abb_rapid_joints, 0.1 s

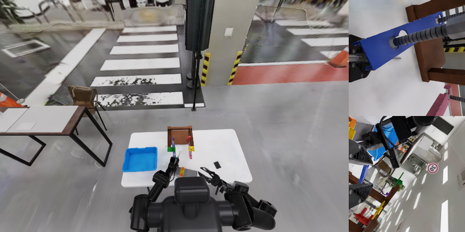R joints 6 -50 36 -79 9 -63 -9, 325 -138 206, 54 83 13, 64 -51 57, 33. L joints -5 17 -32 -91 20 25 10, 504 50 28, 77 -31 -56, -38 -93 0, 7. Camera -84 47 1376, 65 1 -76, -2 -100 -3
T_ROB_R: MoveAbsJ [5.5,-50.0,36.5,-78.6,9.5,-62.9,-8.9], vmax, fine, tool0;
T_ROB_R: g_MoveTo 32.7;
T_ROB_L: MoveAbsJ [-5.0,16.5,-32.3,-91.0,19.9,25.4,10.4], vmax, fine, tool0;
T_ROB_L: g_MoveTo 6.9;

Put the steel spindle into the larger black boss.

T_ROB_R: g_MoveTo 33.8;
T_ROB_L: MoveAbsJ [-4.6,16.8,-32.1,-92.3,20.0,26.0,10.4], vmax, fine, tool0;
T_ROB_L: g_MoveTo 0.0;
